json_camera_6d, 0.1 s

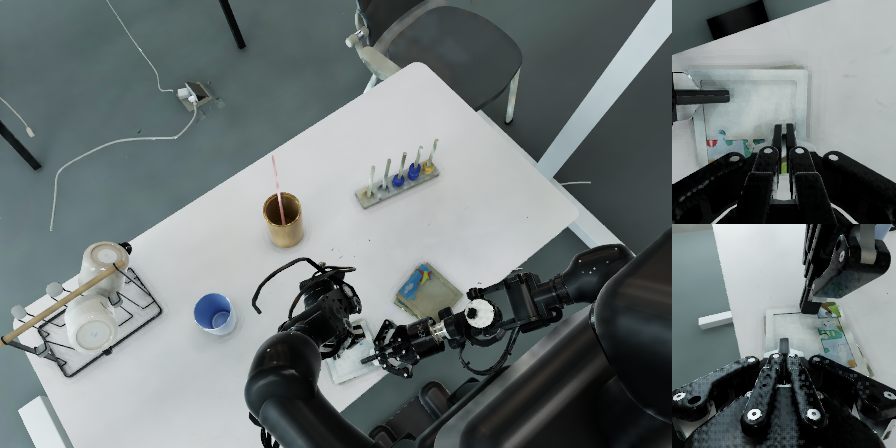R 67 289 1059, -83 43 35, -29 -88 38, 0. L -1 272 1051, 5 51 86, -94 32 -13, 6. Camera 1108, 0 -40 -92
{"right": {"position": [0.067, 0.289, 1.059], "rotation": [-0.469, -0.215, -0.857, -0.295, -0.876, 0.381], "gripper": 0.000}, "left": {"position": [-0.001, 0.272, 1.051], "rotation": [0.342, 0.796, -0.499, -0.938, 0.321, -0.132], "gripper": 0.006}}

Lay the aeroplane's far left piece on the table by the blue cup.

{"right": {"position": [0.067, 0.289, 1.059], "rotation": [-0.469, -0.215, -0.857, -0.295, -0.876, 0.381], "gripper": 0.000}, "left": {"position": [-0.034, 0.279, 1.042], "rotation": [0.390, 0.783, -0.485, -0.919, 0.363, -0.153], "gripper": 0.002}}
